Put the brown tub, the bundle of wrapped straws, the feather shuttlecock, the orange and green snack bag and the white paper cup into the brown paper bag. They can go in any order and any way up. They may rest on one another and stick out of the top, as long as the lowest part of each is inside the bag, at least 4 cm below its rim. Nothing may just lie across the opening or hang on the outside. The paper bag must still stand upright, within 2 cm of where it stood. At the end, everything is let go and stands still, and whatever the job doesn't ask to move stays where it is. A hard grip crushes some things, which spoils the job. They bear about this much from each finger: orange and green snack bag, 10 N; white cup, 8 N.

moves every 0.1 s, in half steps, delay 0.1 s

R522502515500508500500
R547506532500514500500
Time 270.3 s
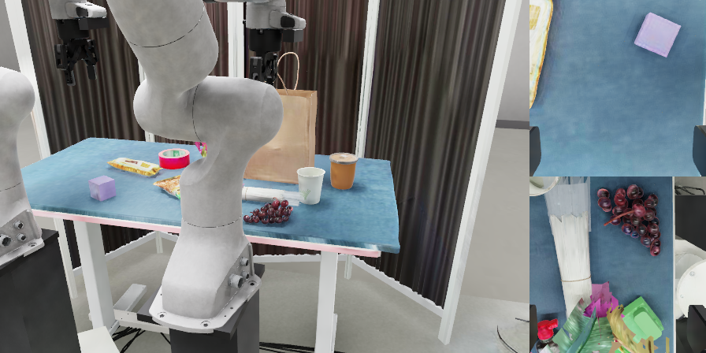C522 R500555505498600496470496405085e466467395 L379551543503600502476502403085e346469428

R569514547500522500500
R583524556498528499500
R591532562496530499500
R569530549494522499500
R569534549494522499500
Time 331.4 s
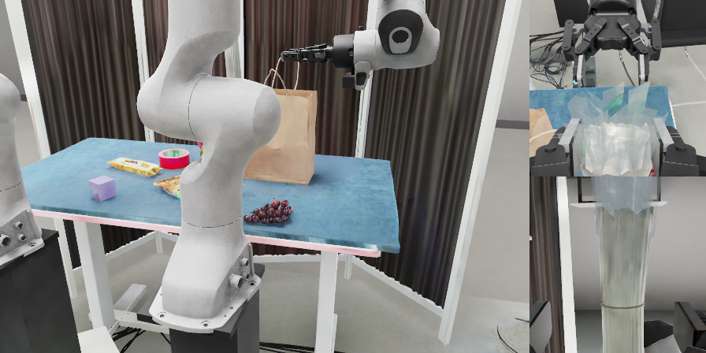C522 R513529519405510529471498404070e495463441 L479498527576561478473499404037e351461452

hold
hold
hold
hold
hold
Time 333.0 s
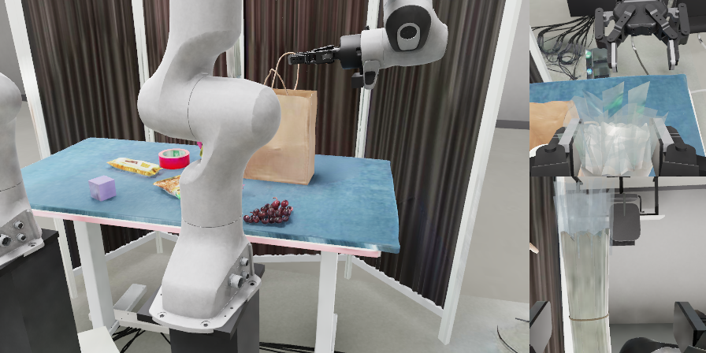C522 R517531518405516528471496404070e496464442 L480496538573566482473504404037e356460459

R524498498485512487500 L537480567495500512490
R526500498482514486500 L542480564495500512490
R530502497482514484500 L547476569495500514490
R526498498485512487500 L542478556495500512490
R526498498484514485500 L554482553495500512490
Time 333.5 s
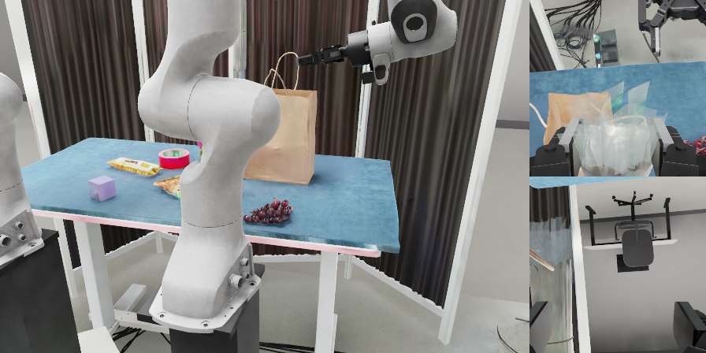C522 R523533516409526532466493406070e495463439 L486494553569571483473503404037e366461472

R530500497484514485500 L566488550495500512490
R533502498482516484500 L576490552497500513490
R526498498485514487500 L569490537497500511490
R532498496482516484500 L581492528496500509490
R538502495481516482500 L589496520496500507490
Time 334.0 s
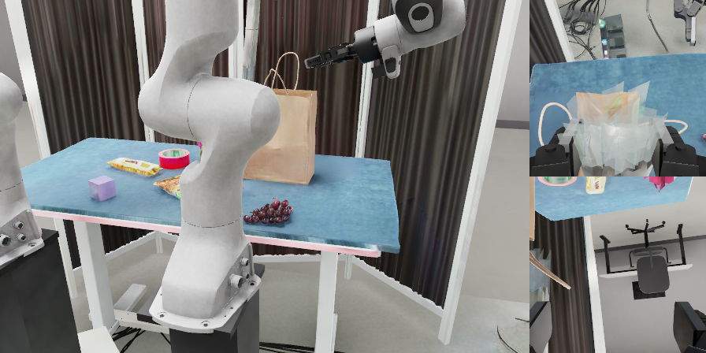C522 R528534516413536534460489409070e494463437 L495494563564575484473503404037e375465484

R534500496482516484500 L577494510496500507490
R540500496481518482500 L572496501495500505490
R546502495478520478500 L565496495495500503490
R552504494475522475500 L543492492495498503490
R554504493475522473500 L526490490
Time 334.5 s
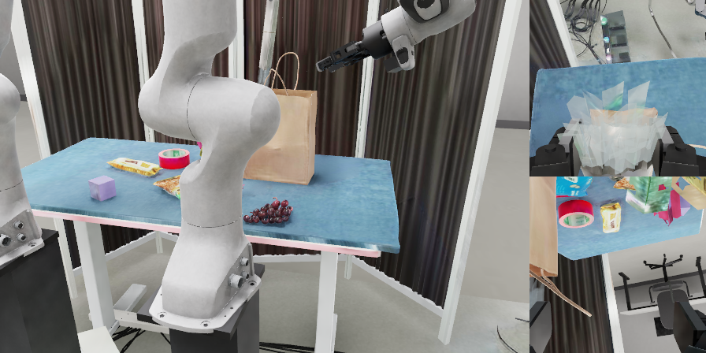C522 R536537514421551535452485414070e493462434 L509496567562577484472502404037e385472494

R554504493475524473500 L511502487
R554504495475524473500 L505516486
R552504496475524473500 L503534485
R553504498475524473500 L502550483
R553504498475524473500 L499566486
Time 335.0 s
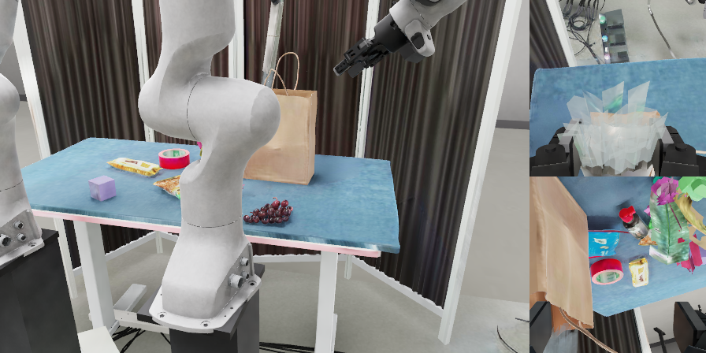C522 R548539511436569534440483422070e491461431 L511499568561577483472501404037e388474496

R555504497477524473500 L494578485
R552504496477522475500 L484584483
R550504496480522476500 L475584483
R535500500483520481500 L474558477
R535500500485520481500 L470554476496500493490
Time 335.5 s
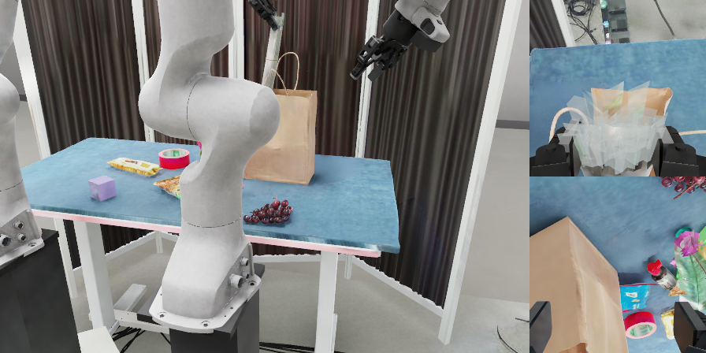C522 R558542509451582528431483430070e490461431 L511515570559579484473501404037e388474496

R537502499483520479500 L465554475496500493490
R531500499486520483500 L469544475496500493490
R533500500488520482500 L473554474497500495490
R535500500487520480500 L479562472497498495490
R533500498488518482500 L483556471497498495490
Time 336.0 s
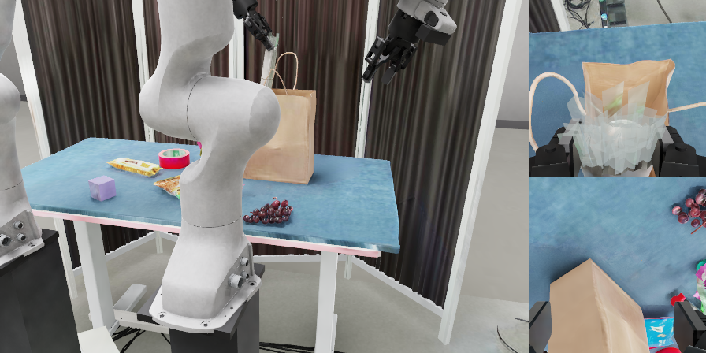C522 R566544508463590522424485437070e490461431 L507529571559579483472501404037e386473496

R533500498485520481500 L483564473497498495490
R537500499485520481500 L486568475496498493490
R533500502488520482500 L488560476496498493490
R535502502487520480500 L489564478496498493490
R537504501487520480500 L491562481496498493490
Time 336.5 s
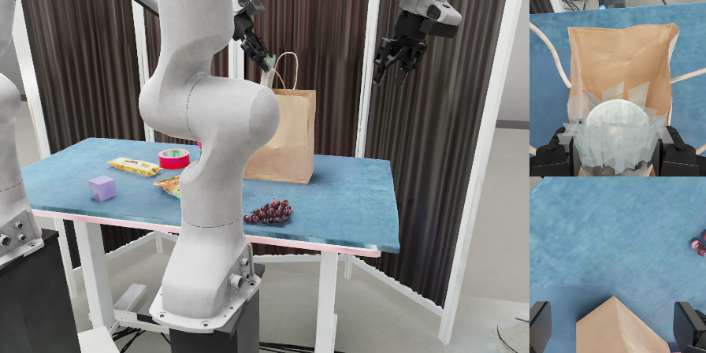C522 R573545506476596515419488443070e489461431 L505543570559579483472501404037e386473496

R535506502488518482500 L496558484496498493490
R526506506493516487500 L499542486497498495490
R528508506490516486500 L501534487497498495490
R534510504490518484500 L503526487496498493490
R534512506488518484500 L503520489496498493490
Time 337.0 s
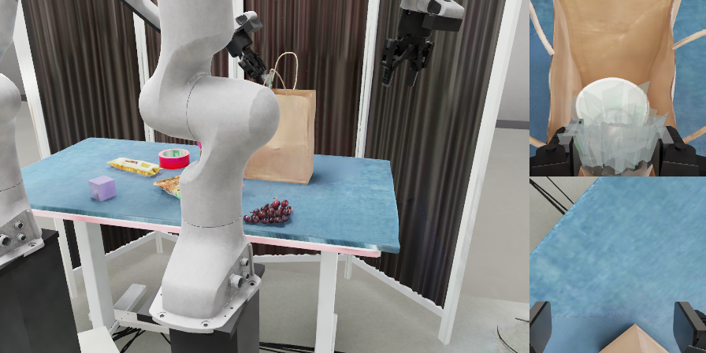C522 R579545504486599509415493449070e489461432 L503555569559579483471501404037e387474497

R527512508491516488500 L503514489496498493490
R525512510493514489500 L503510489496498493490
R525510510493514489500 L503506489496496493490
R527508508493514489500 L503504487496496493490
R527506508493516489500 L503504487496498493490
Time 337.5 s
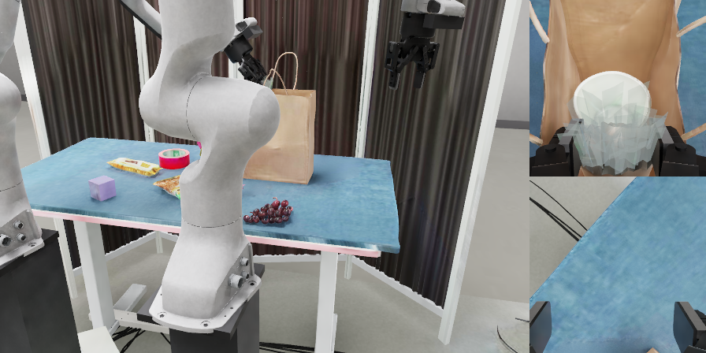C522 R583547502494600503412496453070e490461433 L503559569559579483471501404037e388475498

R527506510493516489500 L503506487497498495490
R523506511496514491500 L503504487497498495490
R518506514498512492500 L503500489497496495490
R512506514501510494500 L503498489496496493490
R510504514501510496500 L503496489496498493490
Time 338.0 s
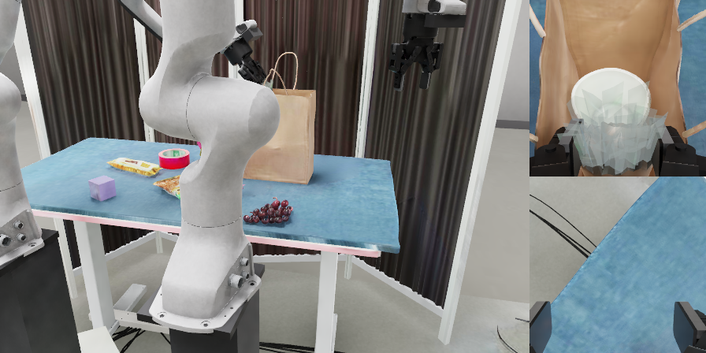C522 R586547502498600499410498456070e490462434 L503561569559579483471501404037e388475498

R507504513501510496500 L503496487496498493490
R507504513501510496500 L503494487497498495514
R505504511500506498500 L502496489499498496510
R502504508 L500496492499498496510
R503502503 L498494492500498498505
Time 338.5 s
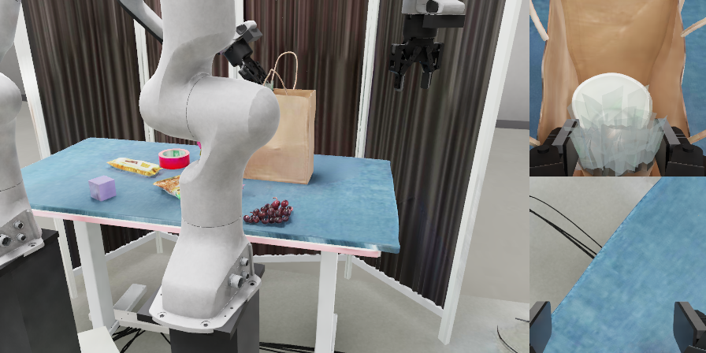C522 R587547503500600500409500459070e490462435 L504561568561578482472500404042e388475498

L494496491
L494498491
L492496494
L495498497
L496498499
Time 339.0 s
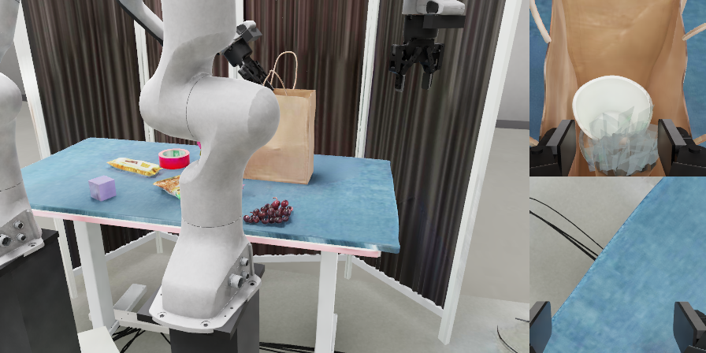C522 R588548503500600499409500459070e491462436 L504561567562577483473500404047e388475498

hold
hold
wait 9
L491482506
L480462511
L467440516
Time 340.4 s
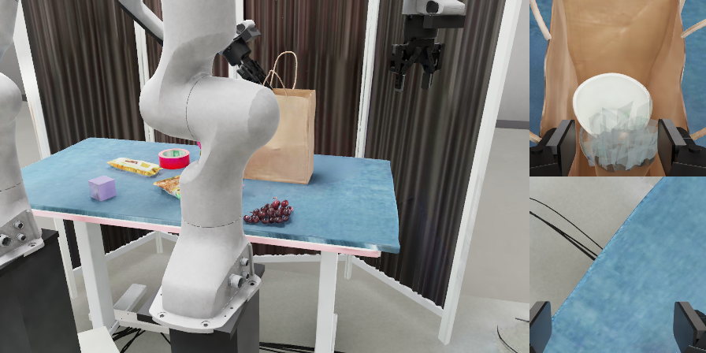C522 R588548503500600499409500459070e491462436 L503560568562577483473501404047e386474497

L456424515
L440406508497496503500
L431396502495488505500
L420394476495472512500
L411398447494460516500
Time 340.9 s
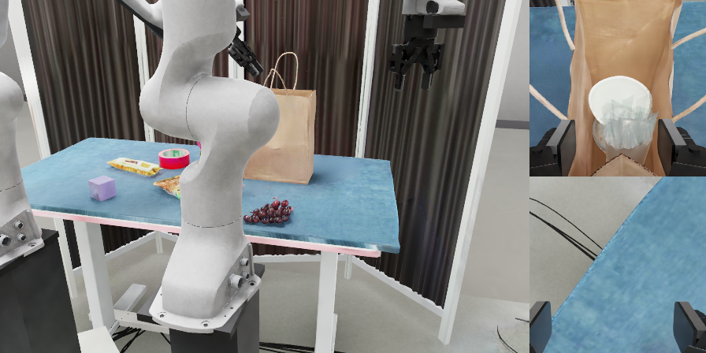C522 R587548503500600499409500459070e491462436 L497547572564576485476501403047e382470494

L406410416492454518500
L403420396494450520500
L412446392496452517500
L423468393498456517500
L433486403499460515500
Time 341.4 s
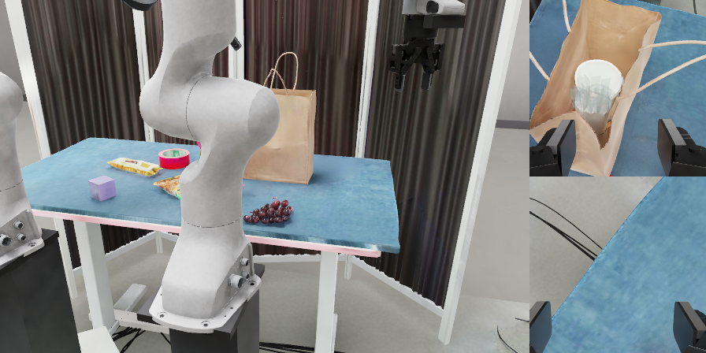C522 R587548503500600499409500459070e491462436 L483528561561580497504494400047e368462474

L443502407499462515500
L447512410499462515500
L452516413499462515500
L454526412501462514500
L457532416501462514500
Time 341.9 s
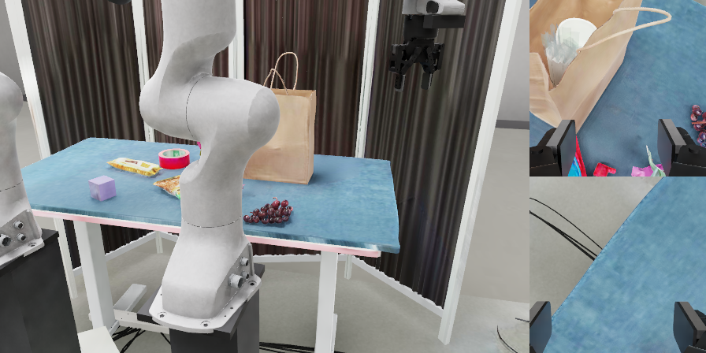C522 R587548503500600499409500459070e491462436 L473527541554584508530490405047e356461454

L458538420503462514500
L461546423503460514500
L466550428503460514500
L469554431503460514500
L472558437503462514500
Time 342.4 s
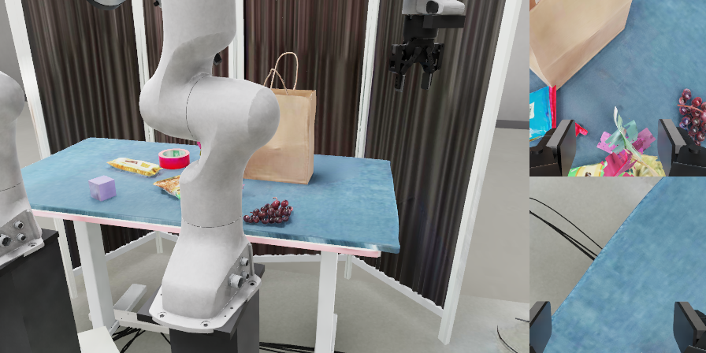C522 R587548503500600499409500459070e491462436 L469535525545588517551489415047e351464440

L477562440505460513500
L480562443505462513500
L483566446505462513500
L486568450505462513500
L489568455505462513500
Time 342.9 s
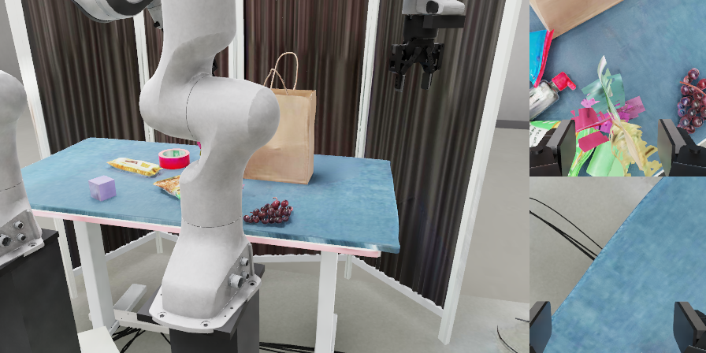C522 R587548503500600499409500459070e491462436 L466548511534591523570491429047e352467429

L492570459505462511500
L495570464505462511500
L499564469505466511500
L499548480506474509500
L503540489506478507500
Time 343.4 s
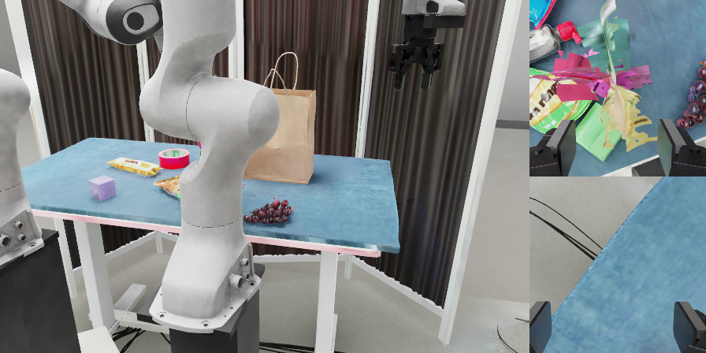C522 R587548503500600499409500459070e491462436 L465561503524593527584494446047e356470424

L505534495506482507500
L505532497506484507500
L508528498505486505500
L512524497505490503500
L514520497503492503500
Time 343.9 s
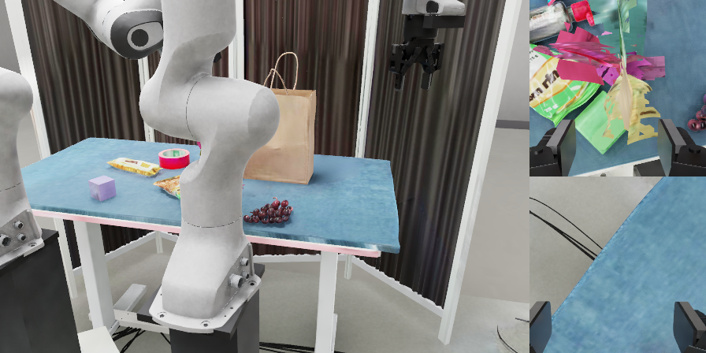C522 R587548503500600499409500459070e491462436 L464569500516594530590498457047e361471422

L513520495503492503500
L515520494503492503500
L517520492501492504500
L517516494
L517508494
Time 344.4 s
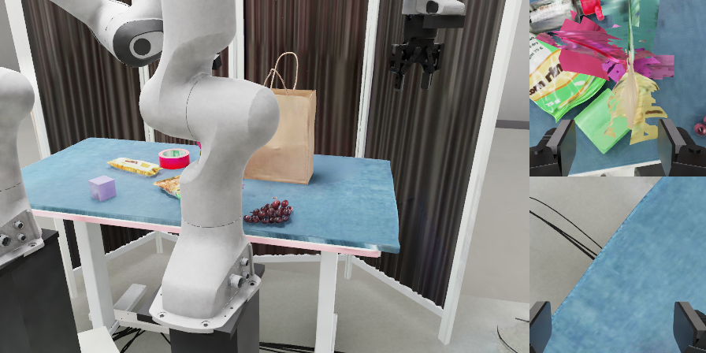C522 R587548504500600499409500459070e491462436 L464573500513594532593499463047e363472421

L519504495
L519500495
L521500495
L521500493
L521502493
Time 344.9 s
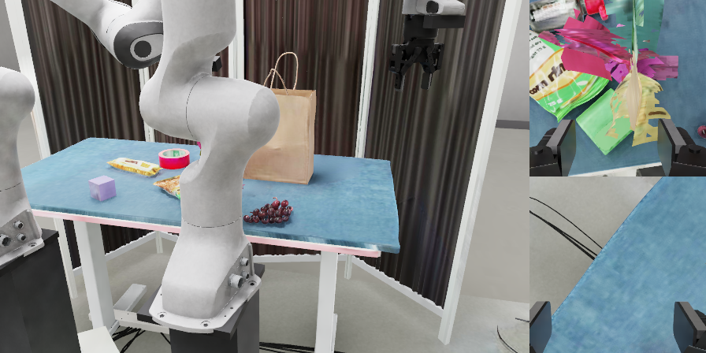C522 R587548503500600499409500459070e491462436 L464573500512594532593500464047e364472420

L517504494
L510504498
L504504499
hold
hold
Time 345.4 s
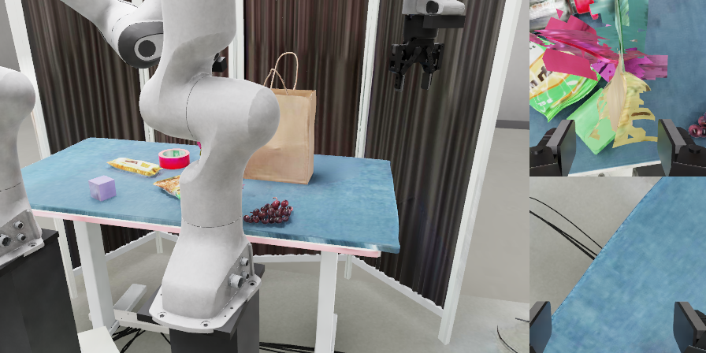C522 R587548504500600499409500459070e491462436 L467574499512594531593500463047e366471423

L496498501
L496496501
L496496501
L496496501
L496496501
L496496501
L496496501
L502520510
L509542519504498499500
L512564526
L513582530
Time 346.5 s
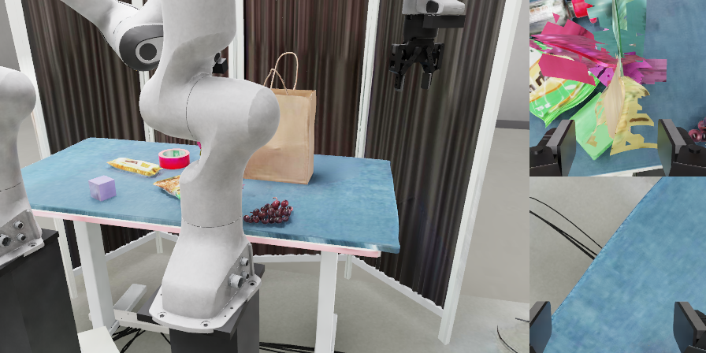C522 R587548503500600499409500459070e491462435 L468575501513593533593500463047e368471424

L512582526
L511576520492498500500
L512564514492498500500
L511554510491498498500
L512542505491498498500
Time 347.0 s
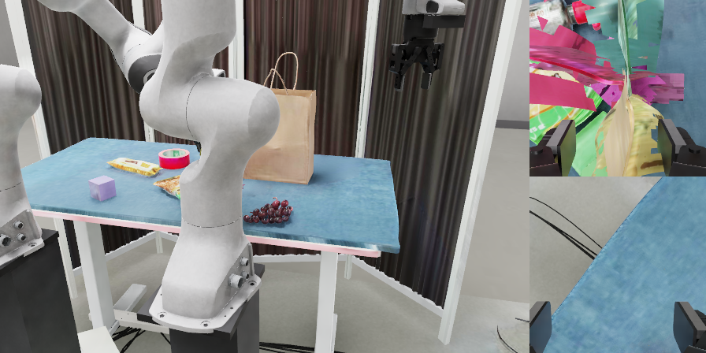C522 R587548503500600499409500459070e491462435 L469588506511593536593502464047e379471429

L511532503491500498500
L510520500493500498500
L509512496493500498500
L507508494493500498500
L507506494494500499500
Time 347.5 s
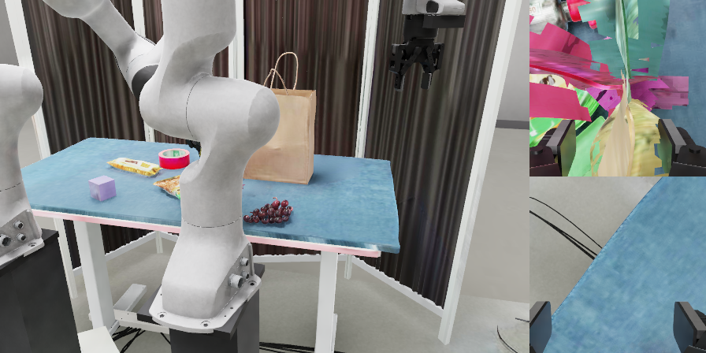C522 R587548503500600499409500459070e491462435 L469592507512593535593502464047e383471433

L505506495494498499500
L505506495494498499500
L503506497494498499460
L501506498494500499460
L500504498496500499460
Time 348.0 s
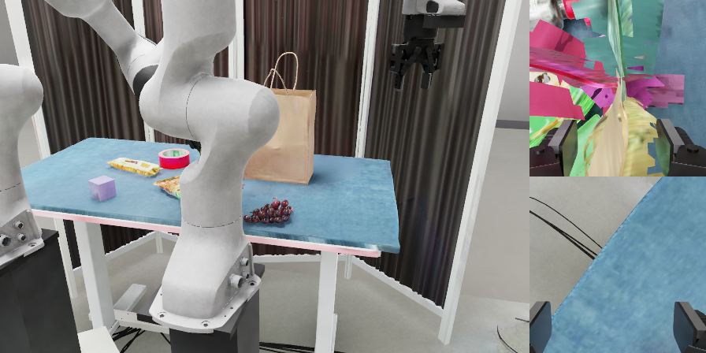C522 R587548503500600499409500459070e491462435 L470593507512593534594501465038e383470434

L500502498498500500470
L500500498500500500487
L500500500502502500495
hold
hold
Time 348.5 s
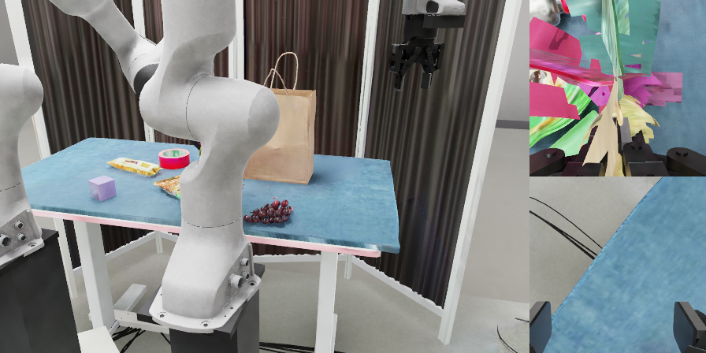C522 R587548503500600499409500459070e491462435 L471593506512594532594500465002e383469436

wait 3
L497500503
L497500503
L497480503
L497462503
L496430501
L492408500
L508382500503510505498
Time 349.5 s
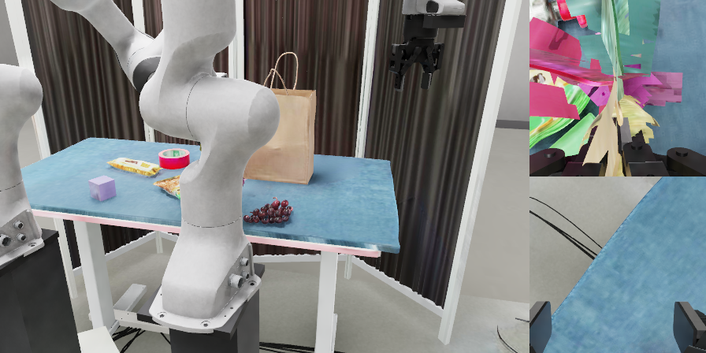C522 R587548503500600499409500459070e491462435 L471588506514594531593498464002e380468435

L527360502505522505498
L551346506507534504498
L565342507507542502498
L573344511507544502498
L576350515505546505498
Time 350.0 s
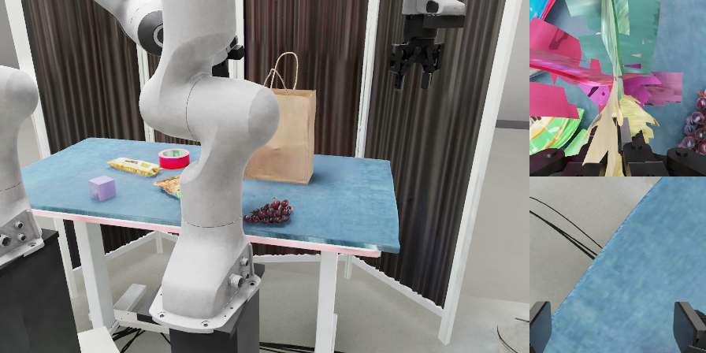C522 R587548503500600499409500459070e491462435 L479565508519593530586500448002e372467433

L579356520503548505498
L584362523499550504498
L590368534495550505498
L593374545493550504498
L597382563491552504498
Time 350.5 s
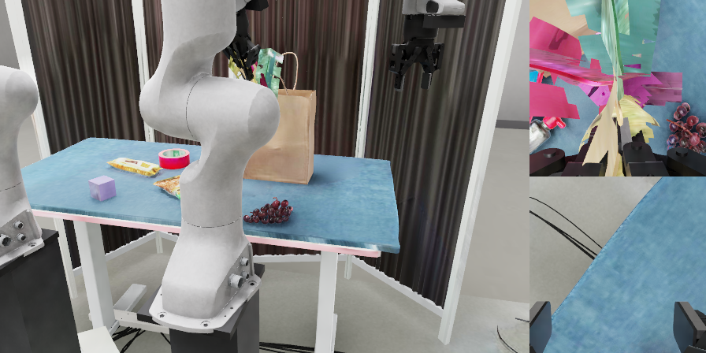C522 R587548503500600499409500459070e491462435 L492539513526591531567507426002e372465440

L600386573488552503498
L597398586486552503498
L595404594486554501498
L579428596484548500498
L562454594482544500498
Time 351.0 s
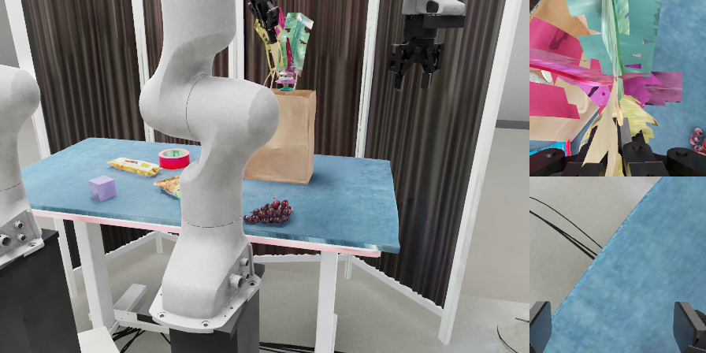C522 R587548503500600499409500459070e491462435 L507519529530591527541513410002e376463469

L550476587484540502498
L536488557488530503498
L526496556493528504498
L516500560495528503498
L508500568499530504498
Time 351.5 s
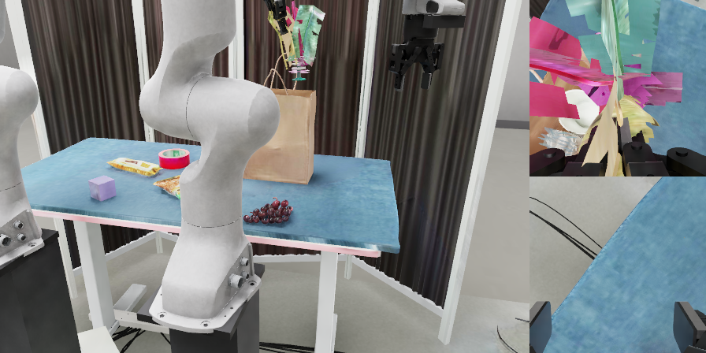C522 R587548503500600499409500459070e491462435 L514516546536592514522507403002e379470496

L507500562499526504498
L505506554497522503498
L504508542497520503498
L502508534497518503498
L500506527499516502498
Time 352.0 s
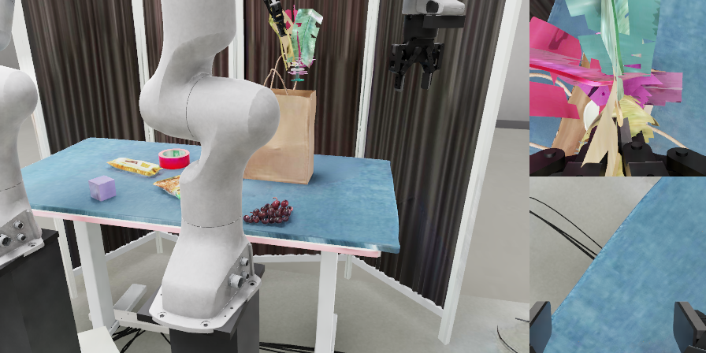C522 R587548503500600499409499459070e491462435 L514518557537592510510507401002e381475503

L501502522499514504498
L500500518499512504498
L500498516499510504498
L502498516499510502498
L502500516499510502498
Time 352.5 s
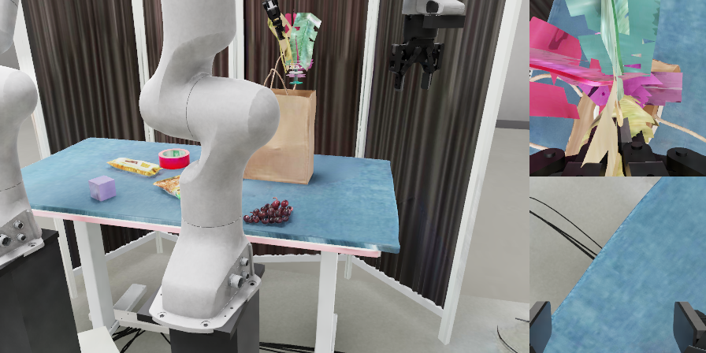C522 R587548503500600499409499459070e491462435 L513521561537593508503508400002e381477506

L501500514499510502498
L502496510499508502498
L501494506499506502498
L503492503499506502498
L502490501
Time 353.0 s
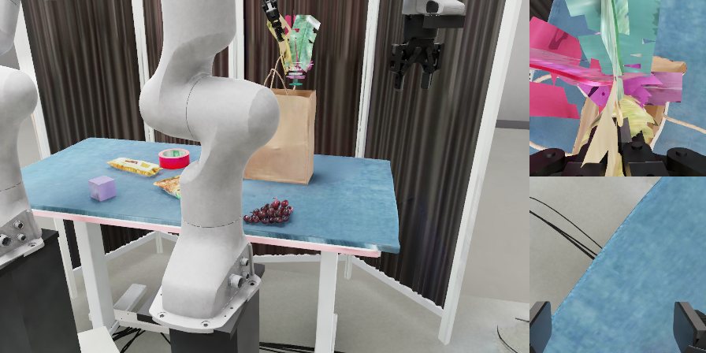C522 R587548503500600499409499459070e491462435 L513522564537593507500508400002e382479508

L502490501
L502490501
L502492501
L504496501
hold
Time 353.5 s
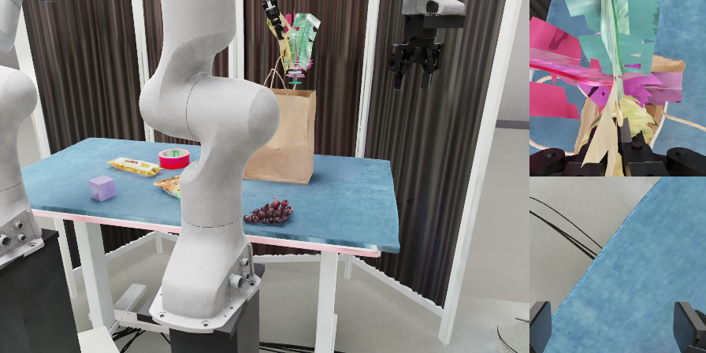C522 R587548503500600499409499459070e491462435 L513521564536593506498507400002e382479508

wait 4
L496498501
L496498499
L498498499
hold
hold
L496522499
L494548499
L492576500
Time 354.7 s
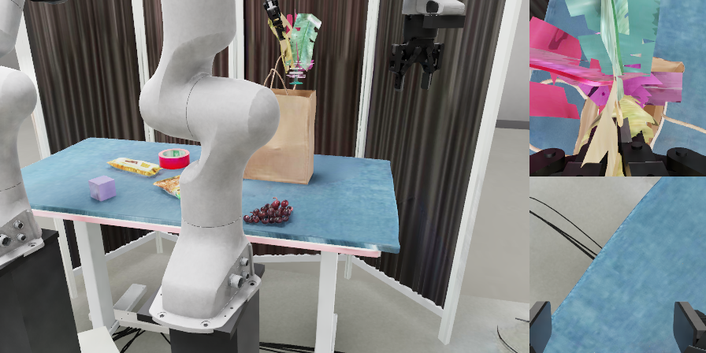C522 R587548503500600499409499459070e491462435 L513522564536593505497507400002e383480509

L492596500
L486600503
L481598505502498500498
L471588509
L465580510
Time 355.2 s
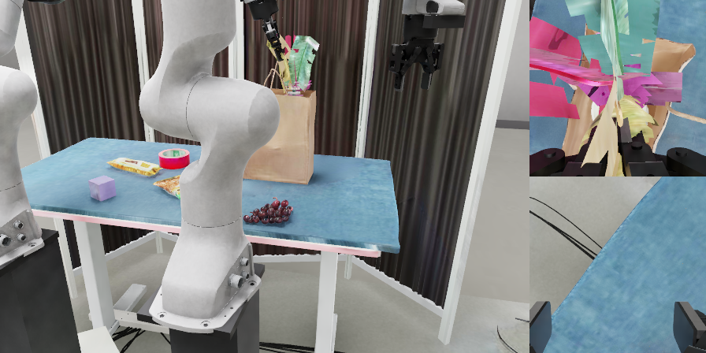C522 R587548503500600499409499459070e491462435 L513535564535594505497506400002e382480510

L465582510
L469586509
L477594506
L482600502
L489590498
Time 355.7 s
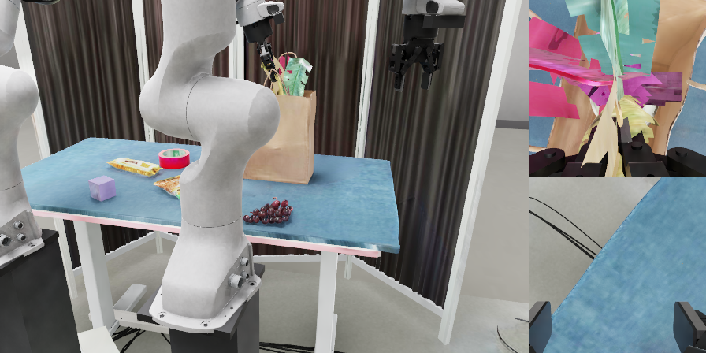C522 R587548503500600499409499459070e491462435 L508552566535594505497507400002e379481512

L495580497
L500562498
L502548500499496496498
L502530500499496496498
L502520501499496496498
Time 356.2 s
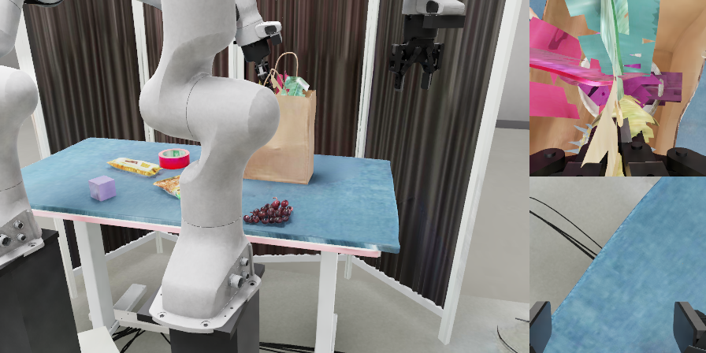C522 R587548503500600499409499459070e491462435 L507564566534594505496507400002e380482514

L502512501499496496498
L502510501501496496498
L502510501501496496518
L502510501501496496518
L500512500499494496517
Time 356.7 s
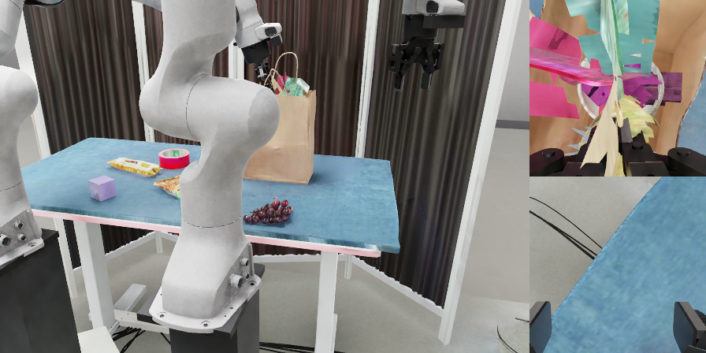C522 R587548503500600499409499459070e491462435 L507564566534594505496507400003e380483514

L498510499498496499505
L497510497
L497508497
L497506497
L498504499
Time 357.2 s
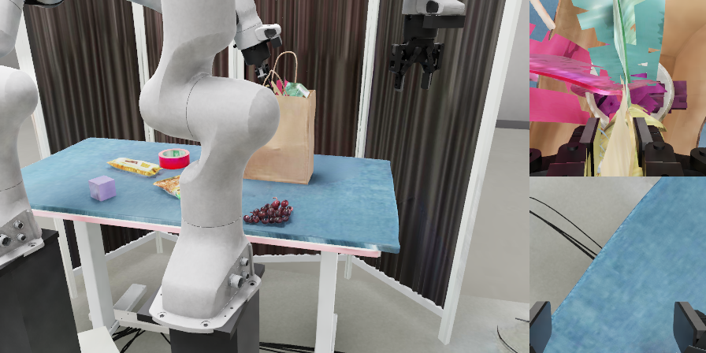C522 R587548503500600499409499459070e491462435 L508565566536593506498507400020e380483514

L498504499
L498504499
L498504499
L491488498
L485472497
L479452497500500500520
L470432495500500500520
L461406491500500500519
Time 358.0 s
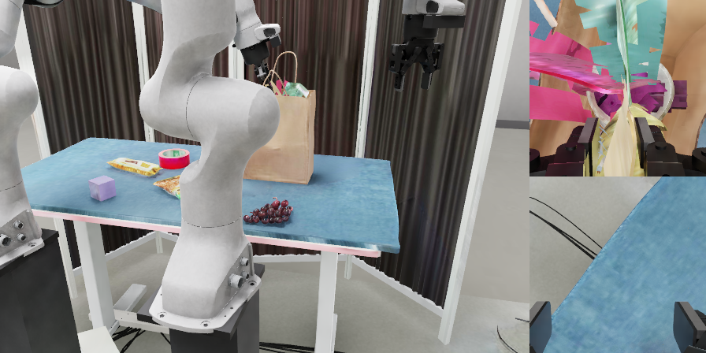C522 R587548503500600499409499459070e491462435 L507564567537593506499507400028e379482514

L452388487500502502506
L451392483503504505500
L455406482503504505500
L467436481503504505500
L477460483503504503500
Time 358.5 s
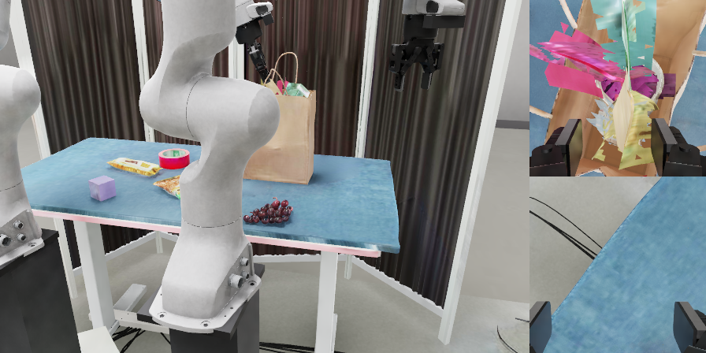C522 R587548503500600499409499459070e491462435 L502550567537593506501506400040e374477509

L484476483501506504500
L488482484499506502500
L489482488499506502500
L489478490500506502500
L490478492
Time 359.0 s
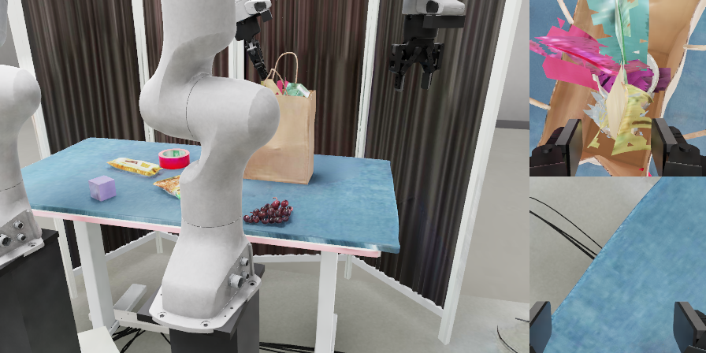C522 R587548503500600499409499459070e491462435 L501549566536593506500506400040e374475507

L492480494
L495486495
L497496497
hold
L500508500
